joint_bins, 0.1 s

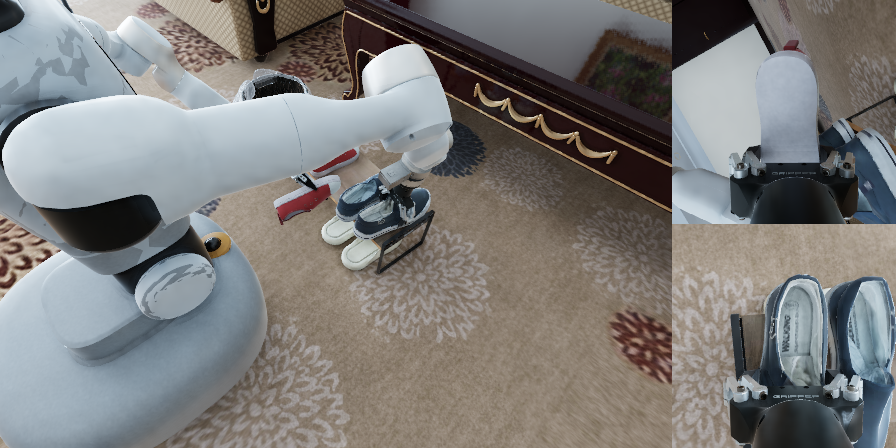R joints 31 76 -117 53 -9 39 -18, 549 -184 171, -2 14 -99, 17 98 14, 84. L joints 10 -54 72 -60 74 -5 -63, 401 -54 272, 2 -100 0, 47 1 -88, 77. Camera 11 -527 1003, 39 42 -82, 74 -68 1

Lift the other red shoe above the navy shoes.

128 128 128 128 128 128 128 109 128 128 128 128 128 128 128 91
